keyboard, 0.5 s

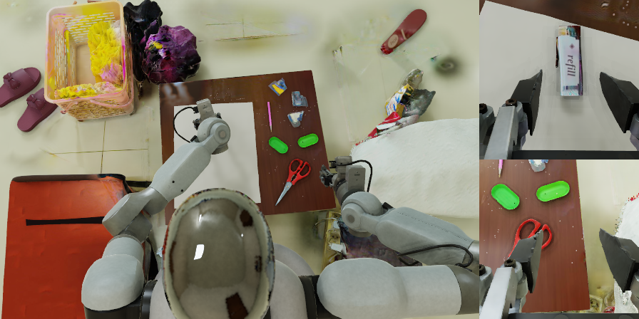R 270 1209 377, -5 77 63, 100 3 5, 49. L -142 1359 612, -17 83 54, 95 0 31, 51. Camera 1397, -1 95 31, 100 1 0

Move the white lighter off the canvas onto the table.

R> x1 L> a4 f8 w11 q1 x1
